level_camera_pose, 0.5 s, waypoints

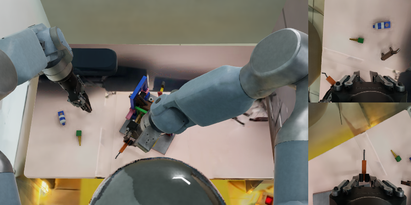R -80 1149 418, -41 91 9, -77 -40 50, 23. L -202 1095 511, 28 95 -15, -17 20 96, 25. Camera 1215, 0 90 43, 100 0 0
R480787354459591509423460550023 L449774378528595485483520596025

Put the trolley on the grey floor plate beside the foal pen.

R484795348483598491426493567000 L446778384522596486516511598026
